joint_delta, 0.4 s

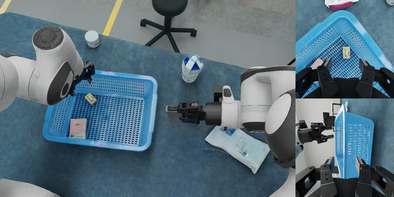R joints -25 30 18 -136 68 105 -117, 397 -62 115, -13 97 -19, 3 -19 -98, 44. L joints 5 -9 -5 -161 1 160 -104, 404 250 137, 12 2 -99, 83 -55 9, 56. Camera 18 -76 1033, 40 10 -91, 24 -97 0

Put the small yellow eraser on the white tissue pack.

R500500500500500500500501 L498523500486496540497500
